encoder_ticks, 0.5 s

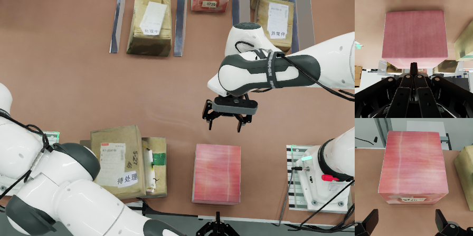R joints 34 -9 28 -150 40 121 -145, 69 -162 151, -55 4 -83, 4 100 3, 89. L joints -116 63 -14 -49 55 77 51, -201 -141 154, 80 -5 -60, 6 100 0, 1. Camera -231 -14 1160, 31 0 -95, 4 -100 1
2430,1946,2368,343,2501,3420,401,89,728,2762,1887,1489,2673,2920,2628,1

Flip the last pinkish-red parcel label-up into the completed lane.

2434,1966,2358,356,2510,3417,387,89,723,2775,1891,1508,2670,2912,2626,0
